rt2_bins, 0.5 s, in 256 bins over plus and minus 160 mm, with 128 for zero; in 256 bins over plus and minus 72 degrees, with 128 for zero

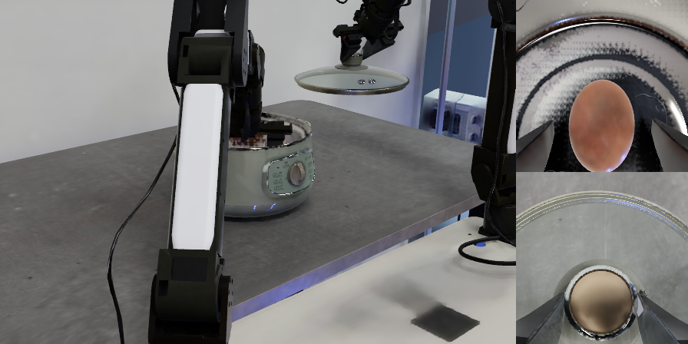R 410 -372 227, 61 -10 -79, -17 -98 0, 45. L 393 -76 73, 37 -31 -88, -64 -77 0, 65. Camera -471 596 457, 73 -59 -35, -63 -78 0

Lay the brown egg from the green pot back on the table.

0 128 128 128 127 128 128 255 130 127 125 128 128 129 162
